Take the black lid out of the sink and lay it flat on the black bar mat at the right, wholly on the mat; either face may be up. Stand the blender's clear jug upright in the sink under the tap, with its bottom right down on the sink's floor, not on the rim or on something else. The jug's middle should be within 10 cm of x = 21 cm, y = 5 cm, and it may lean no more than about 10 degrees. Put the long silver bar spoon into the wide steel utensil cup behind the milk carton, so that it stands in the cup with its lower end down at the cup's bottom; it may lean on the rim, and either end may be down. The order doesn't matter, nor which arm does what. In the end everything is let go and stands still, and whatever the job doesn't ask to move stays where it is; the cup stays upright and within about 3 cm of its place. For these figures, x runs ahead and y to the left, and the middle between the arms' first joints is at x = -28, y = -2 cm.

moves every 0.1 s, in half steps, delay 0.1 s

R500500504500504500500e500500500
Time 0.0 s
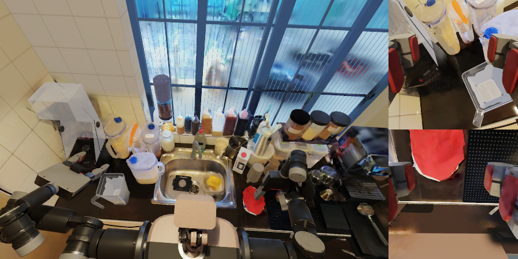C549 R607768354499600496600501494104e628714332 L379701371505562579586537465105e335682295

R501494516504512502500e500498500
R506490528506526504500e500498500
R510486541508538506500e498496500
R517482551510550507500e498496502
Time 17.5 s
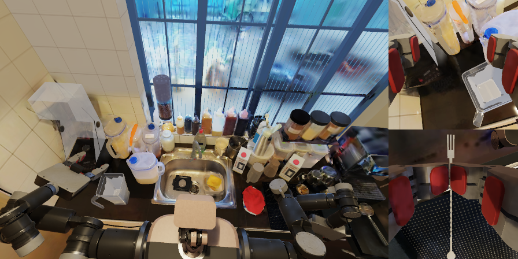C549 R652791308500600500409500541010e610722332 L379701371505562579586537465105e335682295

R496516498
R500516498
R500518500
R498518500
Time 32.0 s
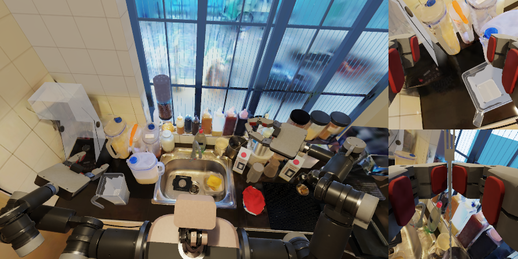C549 R567674413424515563557469576010e603640310 L379701371505562579586537465106e335682295

hold
hold
R497506514500502500500e492502504
R491524551500510498500e475510518
R483548591498520498500e450522533
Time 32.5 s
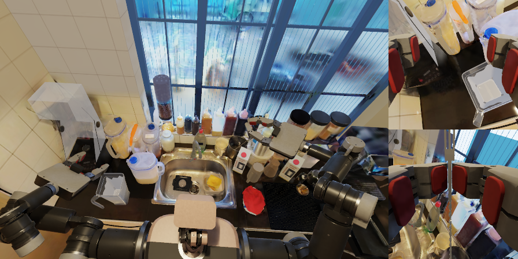C549 R567675416426515565559468575010e602641311 L379701371505562579586537465106e335682295

R477572616496526498500e432534544
R473594620494528496500e425544547
R474604608492528498500e424550541
R477604588492524498500e432550532
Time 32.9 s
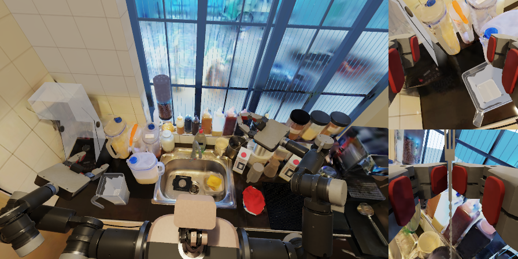C549 R563690440440518578572469562010e589647319 L379701371505562579586537465106e335682295

R482590561492520498500e445542521
R488558533494512500500e465526510
R493524510e486510503
R496506500
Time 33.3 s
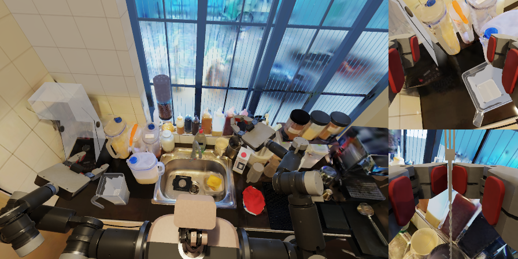C549 R560706451450522584579472555010e579655323 L379701371505562579586537465106e335682295

hold
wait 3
R496518508500502496500e498504502
R487570525497504488500e493520512
R474628536495506478500e489536525
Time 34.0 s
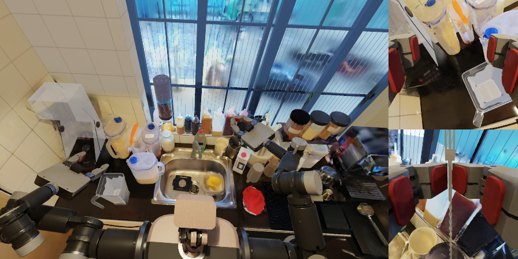C549 R560710453452523585579470553010e578656324 L379701371505562579586537465106e335682295

R464668532494506472500e486546529
R459674520490506473500e486550529
R466652506489506477500e487542521
R476596499493502484500e493528512
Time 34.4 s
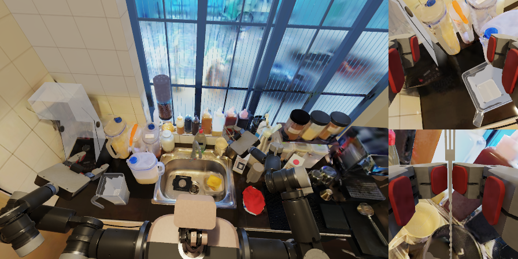C549 R554743459463537585575457551010e576664329 L379701371505562579586537465106e335682295

R490540499e498512506
R498508498
hold
hold
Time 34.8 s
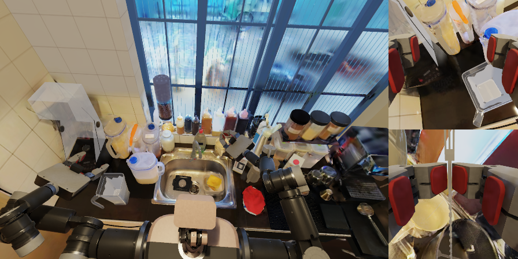C549 R551751459464540584573455552010e575668331 L379701371505562579586537465106e335682295

hold
R500498500500500500512
R500498500500500500512
R504496494500500500523
R505494488500500500519
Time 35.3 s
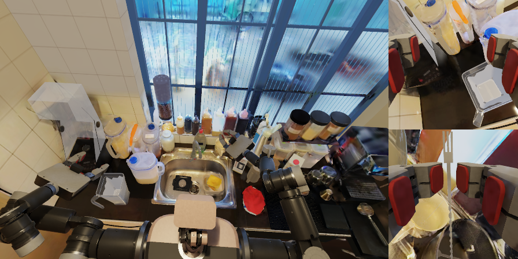C549 R551751459464540584573455552029e575667330 L379701371505562579586537465106e335682295

R507488484500502500526
R509484479500502500519
R509482477500500500506
R509482481500500500524
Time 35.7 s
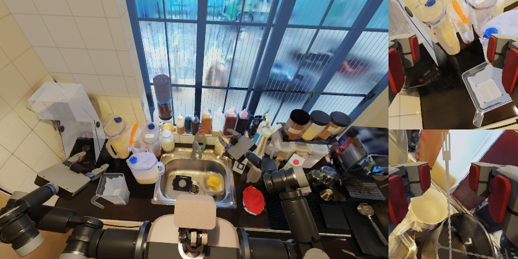C549 R554749455466540585573455551059e574664328 L379701371505562579586537465106e335682295

R507478484500500500528
R507478482500500500509
R507478482
R507480486
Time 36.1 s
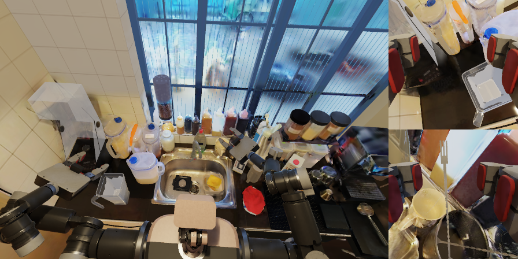C549 R555745451466540585573455551086e574660326 L379701371505562579586537465106e335682295

R507478488502500500521
R505476488500500500523
R505474488500500500507
R505474488
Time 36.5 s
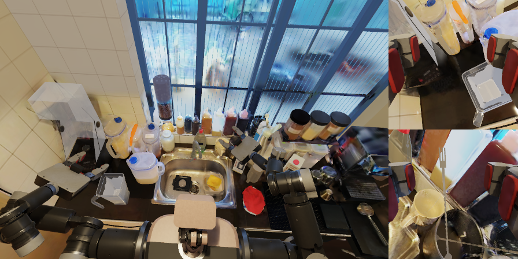C549 R557740448465540585573455551106e574656323 L379701371505562579586537465106e335682295

R505478490
R502486494e510486493
R500494498e510492497
hold
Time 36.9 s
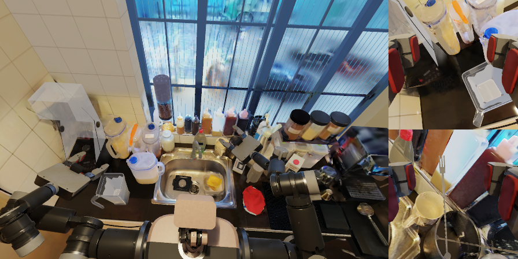C549 R556737446465540585573455552106e574653321 L379701371505562579586537465106e335682295

hold
hold
L504500502498502502500e502494502
L516498507496506508500e506480508
L535498514493514514500e513462517
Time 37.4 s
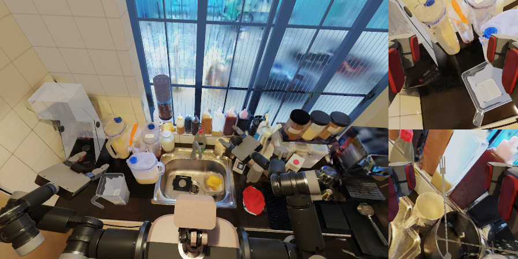C549 R556737446465540585573455552106e575652321 L379701371505562578585538464106e336680296

L553504521489520521500e522448529
L574512528487526525500e531438542
L596524530484534529500e543436556
L616538531480540529500e556440571
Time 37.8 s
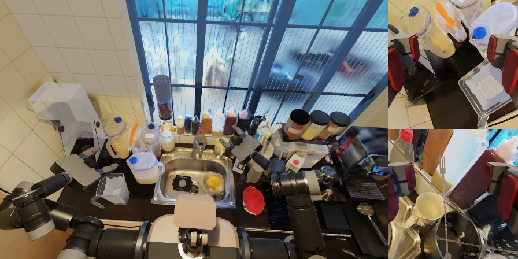C549 R556737446465540585573455552106e575652321 L393702376508569572571547447106e341670303

L634556526479544525500e567452582
L645570515477546523500e573468590
L648582501477548519500e582482591
L646588487479546515500e579498585
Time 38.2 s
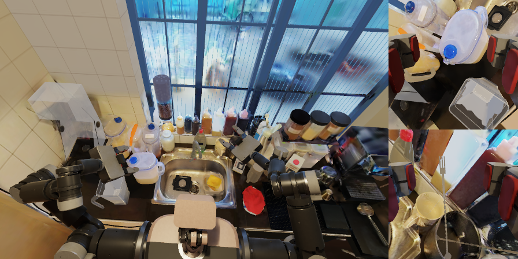C549 R556737446465540585573455552106e575652321 L421714381515581557539547421106e355661319

L635584476481542511500e576510574
L614574469482536507500e566516560
L586556471486526503500e551518543
L551534481492516502500e530512526
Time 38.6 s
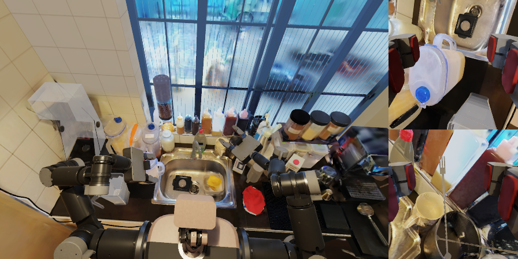C549 R556737446465540585573455552106e575652321 L448730376524589540512538408106e369662333

L520514493496506500500e513504509
L504502498
L500500500
hold
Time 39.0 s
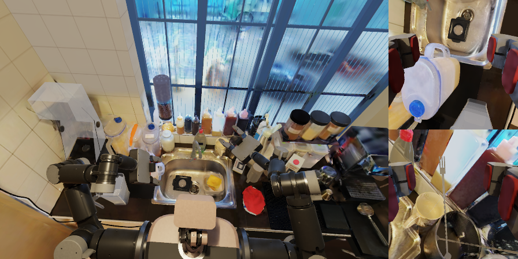C549 R556736446465540585573455552106e575652321 L452733375525590536507536407106e373664337

hold
L506506506e506502506
L525526523496502500500e521514519
L545556545490502501500e542532536
L560592565488502503500e561550548
L565626578488504507500e577570552
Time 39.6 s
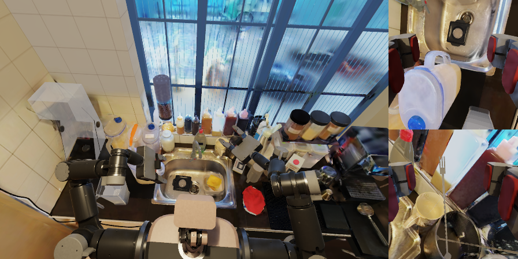C549 R556736446465540585573455552106e575652321 L459740382526591532506532405106e379669341

L561660581493506510500e587588547
L553688575497510514500e590604537
L540700560499516520500e593612522
L532696540503518522500e593610507
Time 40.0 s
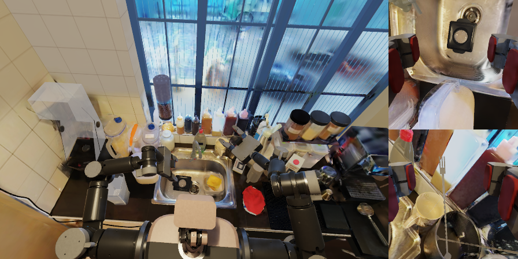C549 R556736446465540585573455552106e575652321 L472774400520594528497529404106e396687350

L529676520507522522500e584602491
L524646505507524520500e571586482
L520606497505520516500e553564481
L514562495503512510500e533538486
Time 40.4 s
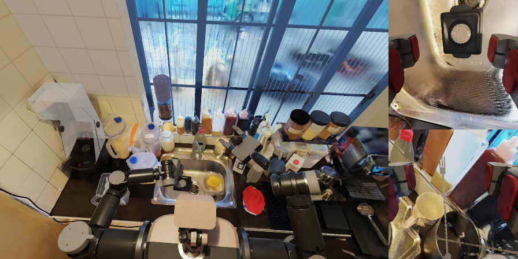C549 R556736446465540585573455552106e575652321 L477808405511595530478532408106e412705349

L506524496e512516493
L500504498
hold
hold
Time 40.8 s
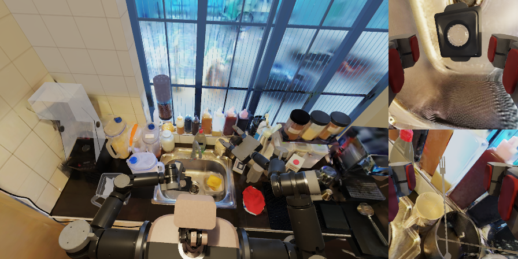C549 R556736446465540585573455552106e575652321 L479813404509595531474532409106e416709347

hold
L496510504500496500500e502494502
L481528515498484500500e514478501
L464532534500474500500e522468501
L462518542504478500500e518472501
L481506523502490502500e508488500
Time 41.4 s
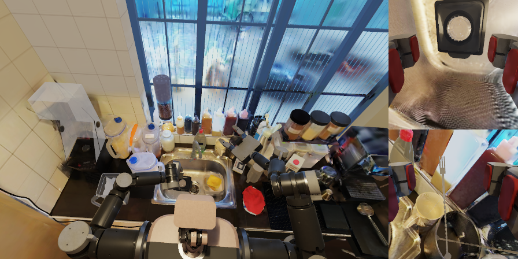C549 R556736446465540585573455552106e575652321 L474818408506595531485532406106e418706347

L494500506
hold
hold
hold
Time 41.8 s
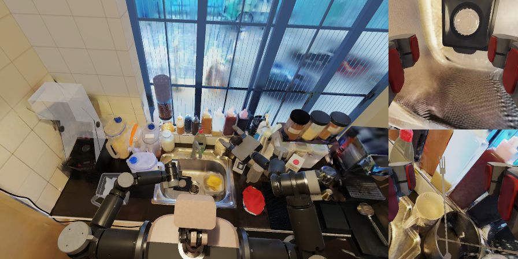C549 R556736446465540585573455552106e575652321 L472818411504595532488533406106e420705347

L500512496
L500524492
L499528490
L499528490
L497528490
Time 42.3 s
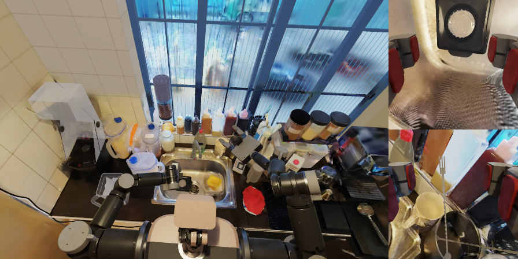C549 R556736446465540585573455552106e575652321 L473822409504595532488532406106e420707347

L498518492
L500520498
L500526500
L498528498
